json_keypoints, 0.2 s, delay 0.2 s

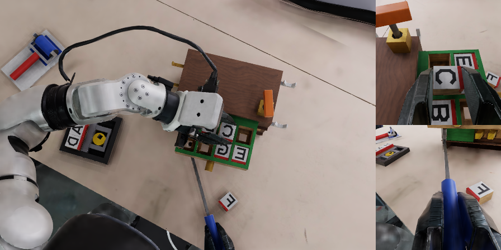R 137 -83 50, 66 71 -23, 71 -69 -12, 16. L 287 -19 135, 21 -84 -50, -97 -26 2, 27. Camera 146 -27 832, 17 10 -98, 50 -87 0
{"right": {"points": [57.3, -169.1, 77.2, 124.0, -70.9, 52.1, 149.5, -95.8, 48.0]}, "left": {"points": [261.1, 81.9, 194.9, 264.1, -24.8, 135.2, 309.7, -12.6, 134.5]}}

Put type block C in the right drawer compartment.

{"right": {"points": [56.8, -168.6, 76.8, 128.7, -75.7, 50.5, 143.0, -89.5, 48.2]}, "left": {"points": [263.4, 80.0, 194.6, 280.5, -23.2, 134.9, 299.8, -18.0, 134.8]}}
